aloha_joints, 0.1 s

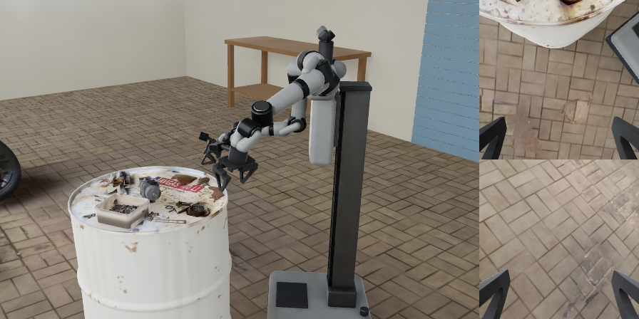R joints 6 15 1 -97 -1 41 1, 579 -295 -87, 71 -17 -68, -1 -97 24, 89. L joints -48 93 -55 -65 32 2 -69, 343 635 169, 19 -17 -97, -64 -76 1, 89. Torso joints 680. Base. Camera 189 2115 794, 8 -94 -34, -100 -9 0
[-0.835, 1.620, -0.964, -1.130, 0.553, 0.037, -1.202, 0.99, 0.113, 0.259, 0.013, -1.693, -0.011, 0.714, 0.019, 0.99, 0.680, 0.000, 0.000, 0.000]

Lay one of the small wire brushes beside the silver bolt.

[-0.835, 1.620, -0.964, -1.130, 0.553, 0.037, -1.202, 0.99, 0.113, 0.259, 0.013, -1.693, -0.011, 0.714, 0.019, 0.99, 0.680, 0.010, -0.002, -0.011]
